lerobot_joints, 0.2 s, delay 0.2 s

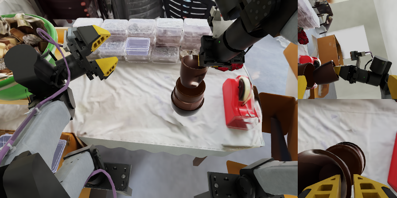R joints 28 78 82 -66 3 22, 288 -90 247, 44 17 -88, 12 -98 -13, 10. L joints 26 54 24 50 77 -100, 261 178 307, 62 -78 8, -19 -5 98, 88. Camera -75 31 570, 57 9 -82, 10 -99 -4
{"right_j1.pos": 27.5, "right_j2.pos": 78.4, "right_j3.pos": 82.3, "right_j4.pos": -65.7, "right_j5.pos": 2.9, "right_j6.pos": 21.7, "right_grip.pos": 10, "left_j1.pos": 26.0, "left_j2.pos": 54.2, "left_j3.pos": 24.2, "left_j4.pos": 50.5, "left_j5.pos": 76.7, "left_j6.pos": -99.5, "left_grip.pos": 95}

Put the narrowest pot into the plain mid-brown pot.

{"right_j1.pos": 29.7, "right_j2.pos": 73.5, "right_j3.pos": 77.2, "right_j4.pos": -59.9, "right_j5.pos": 10.3, "right_j6.pos": 19.9, "right_grip.pos": 0, "left_j1.pos": 26.0, "left_j2.pos": 54.2, "left_j3.pos": 24.2, "left_j4.pos": 50.8, "left_j5.pos": 76.7, "left_j6.pos": -99.5, "left_grip.pos": 95}
